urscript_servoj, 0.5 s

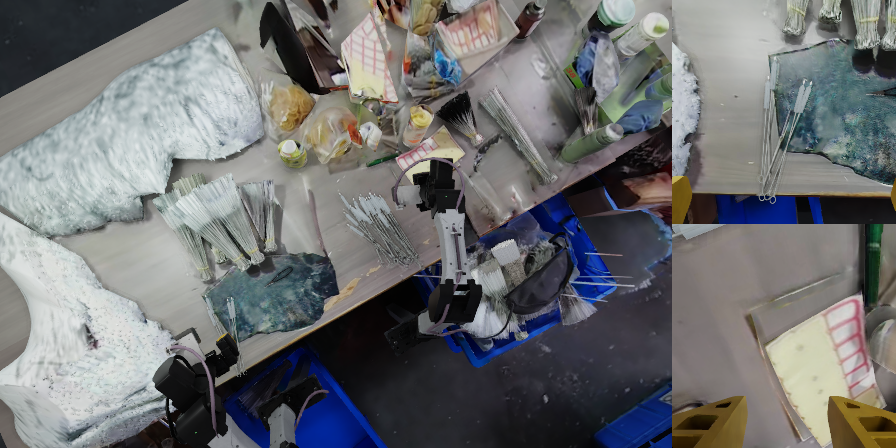R joints -30 106 88 -53 -7 -102, 376 -424 121, 34 -5 -94, 90 -29 34, 38. L joints 14 78 97 -84 6 12, 273 281 297, 45 1 -89, 1 -100 0, 94. Camera 286 -95 1341, 10 -5 -99, -49 -87 0
servoj([-0.5276, 1.8543, 1.5360, -0.9300, -0.1193, -1.7730]) # right
rq_move(151) # right
servoj([0.2442, 1.3555, 1.6988, -1.4681, 0.1077, 0.2107]) # left
rq_move(0) # left

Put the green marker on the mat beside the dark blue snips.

servoj([-0.3612, 2.1577, 1.8553, -0.9247, -0.1152, -1.7548]) # right
rq_move(153) # right
